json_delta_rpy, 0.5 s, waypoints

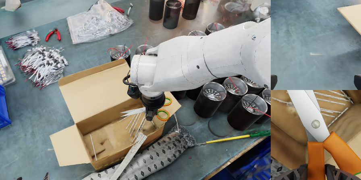R 399 -152 191, 1 -11 -99, 81 -58 7, 20. L 349 311 135, 77 -19 -61, -24 -97 0, 82. Camera 113 46 828, 52 -22 -83, -38 -92 0

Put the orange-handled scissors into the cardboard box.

{"right": {"position": {"x": 25.4, "y": 113.9, "z": -15.0}, "rotation": {"roll": 4.4, "pitch": 1.7, "yaw": -1.6}, "grip": 0.00}}
